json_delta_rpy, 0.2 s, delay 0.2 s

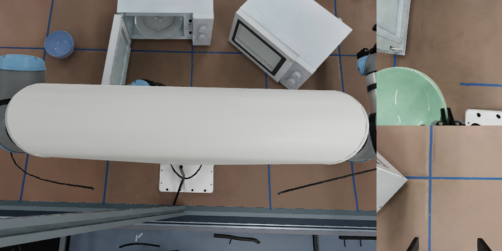R 481 -837 176, 0 -9 -100, 1 -100 9, 87. L 194 200 181, 0 12 -99, 2 -99 -12, 6. Camera -167 -12 1445, 24 1 -97, 2 -100 -1

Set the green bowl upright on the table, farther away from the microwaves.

{"left": {"position": {"x": -5.6, "y": 30.1, "z": -15.9}, "rotation": {"roll": 0.9, "pitch": 0.0, "yaw": -0.4}, "grip": 0.00}}
